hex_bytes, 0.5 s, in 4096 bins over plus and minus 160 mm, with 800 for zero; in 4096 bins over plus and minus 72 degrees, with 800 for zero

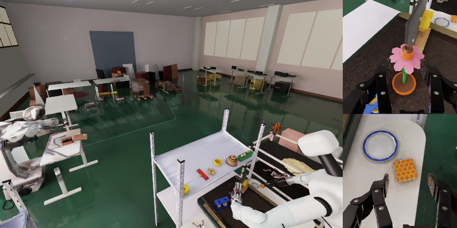R 989 1386 1256, -46 74 49, 73 0 68, 56. L 566 1214 1027, 34 51 79, 92 -1 -39, 44. Camera 1421, 0 42 91, 100 0 0

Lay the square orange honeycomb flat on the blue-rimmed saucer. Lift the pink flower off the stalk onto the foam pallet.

7EA7EE9C87F88008086AD82781A9CC800800800906
